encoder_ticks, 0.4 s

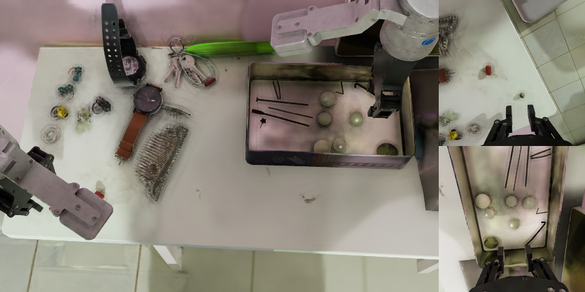R joints 117 37 -117 -86 32 45 77, 457 -179 86, 0 0 -100, 100 -5 0, 30. L joints -121 63 122 -115 -14 17 -80, 336 262 41, 0 0 -100, -88 47 0, 23. Camera 138 -6 708, 37 4 -93, 2 -100 -4
3377,2464,713,1068,2412,2562,2929,30,673,2769,3440,735,1885,2245,1143,23

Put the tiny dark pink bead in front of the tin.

3378,2464,711,1068,2413,2562,2927,29,658,2764,3483,711,1877,2262,1180,22
